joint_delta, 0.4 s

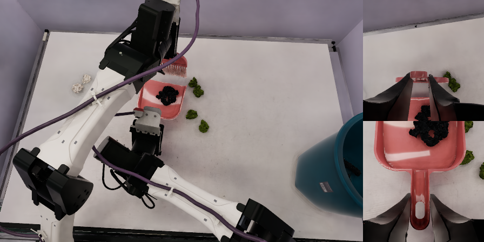R joints 63 129 101 -29 56 54, 354 93 94, 88 -13 -47, -16 -99 -3, 25. L joints -28 130 130 -32 -15 -9, 570 56 234, 85 -15 -51, -17 -99 0, 21. Camera 147 2 763, 34 1 -94, 4 -100 1

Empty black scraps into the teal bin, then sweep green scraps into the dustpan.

R499507498496505500475 L500500500500500500479
